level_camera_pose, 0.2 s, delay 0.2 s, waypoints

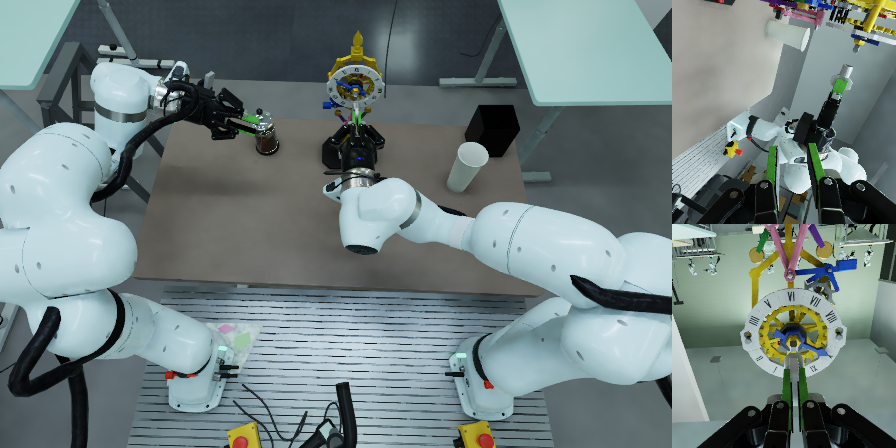R 59 711 639, 0 -1 100, -100 -1 0, 7. L -197 734 633, 94 34 -10, 35 -89 29, 29. Camera 1050, 1 90 44, 100 -1 0
R515678410500499600400499500007 L451684408594534490535411529029

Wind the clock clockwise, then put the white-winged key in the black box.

R515678414501498600400500501000 L451684408593534489536412530030
